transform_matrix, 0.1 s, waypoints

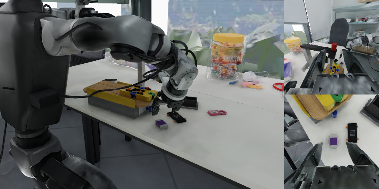R 217 -267 53, 22 45 -86, 88 -47 -1, 60. L 240 -30 302, 38 -93 1, -93 -38 2, 41. Camera -289 -607 359, 71 59 -38, 64 -77 0
right matrix: 0.408 0.885 0.225 0.217 0.762 -0.466 0.451 -0.267 0.503 -0.013 -0.864 0.053; gripper: 0.060
left matrix: 0.013 -0.925 0.379 0.240 0.014 -0.379 -0.925 -0.030 1.000 0.017 0.008 0.302; gripper: 0.041

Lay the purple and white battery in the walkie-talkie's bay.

right matrix: 0.412 0.884 0.222 0.217 0.763 -0.468 0.446 -0.267 0.498 -0.014 -0.867 0.047; gripper: 0.037
left matrix: 0.013 -0.929 0.371 0.241 0.016 -0.371 -0.929 -0.030 1.000 0.018 0.010 0.302; gripper: 0.042
